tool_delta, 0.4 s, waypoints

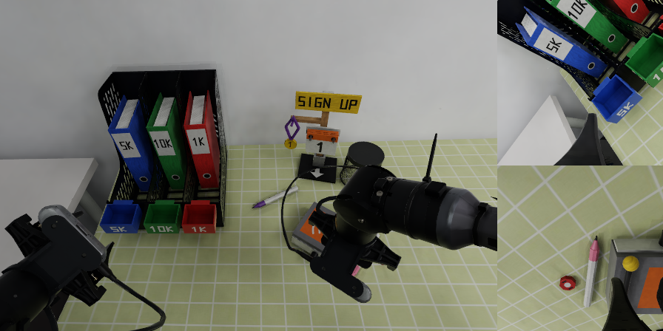R 154 492 223, 12 98 14, -80 1 60, 32. L -263 381 211, 1 54 84, 59 68 -44, 59. Camera 591, -3 74 67, 100 5 0

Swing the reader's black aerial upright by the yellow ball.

R501504547499500500500 L500500500500500500499
